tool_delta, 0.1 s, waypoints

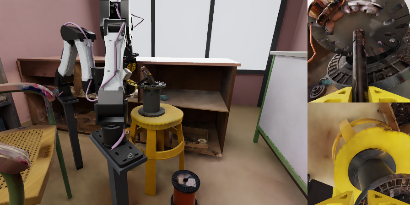R -131 117 857, 4 98 17, 72 -15 68, 12. L -98 181 794, 82 1 57, 53 37 -76, 14. Camera 346, 0 33 94, 100 0 0

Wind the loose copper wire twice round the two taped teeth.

R509503484496505501504 L500500500501500498495
